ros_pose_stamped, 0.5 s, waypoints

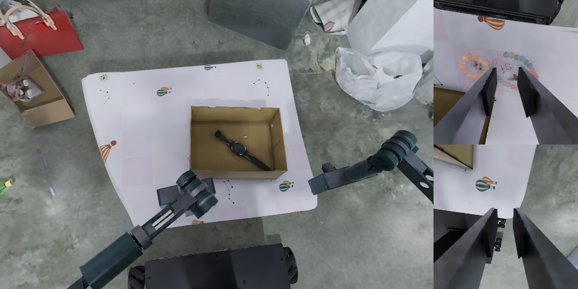R 391 -314 131, 1 0 -100, 17 -99 0, 18. L 397 106 56, -2 0 -100, -13 99 0, 25. Camera 266 119 919, 34 -14 -93, -11 -99 11
right_pose: {position: {x: 0.3909, y: -0.3141, z: 0.1309}, orientation: {x: -0.996, y: -0.086, z: -0.006, w: 0.001}}
right_gripper: {position: 0.0179}
left_pose: {position: {x: 0.3967, y: 0.1057, z: 0.0564}, orientation: {x: 0.064, y: -0.998, z: 0.002, w: 0.008}}
left_gripper: {position: 0.0253}

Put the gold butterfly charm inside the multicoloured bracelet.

right_pose: {position: {x: 0.3928, y: -0.3133, z: 0.1320}, orientation: {x: -0.996, y: -0.086, z: -0.004, w: 0.002}}
right_gripper: {position: 0.0167}
left_pose: {position: {x: 0.4265, y: 0.1430, z: 0.1145}, orientation: {x: 0.069, y: -0.998, z: 0.000, w: 0.002}}
left_gripper: {position: 0.0239}
